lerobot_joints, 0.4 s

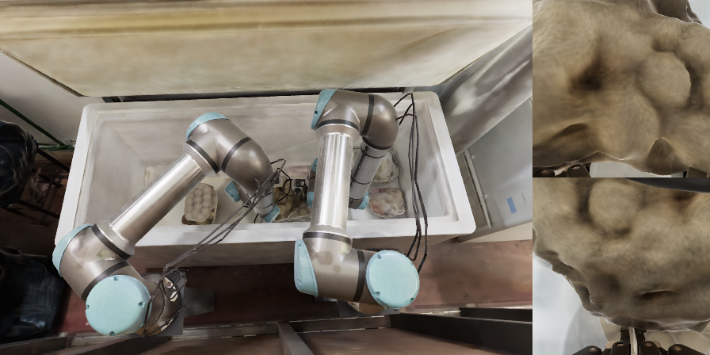R joints 78 -1 107 -188 -85 81, 395 -230 143, -13 12 -98, 99 -9 -14, 7. L joints 45 0 88 -174 -103 -136, 413 -53 138, -20 -11 -97, -98 4 20, 68. Camera -16 -27 1529, 36 -2 -93, -9 -100 -1
{"right_j1.pos": 77.9, "right_j2.pos": -0.6, "right_j3.pos": 107.3, "right_j4.pos": -187.6, "right_j5.pos": -85.0, "right_j6.pos": 80.8, "right_grip.pos": 8, "left_j1.pos": 45.0, "left_j2.pos": -0.4, "left_j3.pos": 87.8, "left_j4.pos": -174.4, "left_j5.pos": -102.9, "left_j6.pos": -135.5, "left_grip.pos": 77}

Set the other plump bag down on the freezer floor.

{"right_j1.pos": 83.4, "right_j2.pos": 0.1, "right_j3.pos": 105.5, "right_j4.pos": -186.8, "right_j5.pos": -83.4, "right_j6.pos": 86.0, "right_grip.pos": 8, "left_j1.pos": 47.7, "left_j2.pos": 0.0, "left_j3.pos": 89.7, "left_j4.pos": -176.9, "left_j5.pos": -103.2, "left_j6.pos": -132.4, "left_grip.pos": 77}
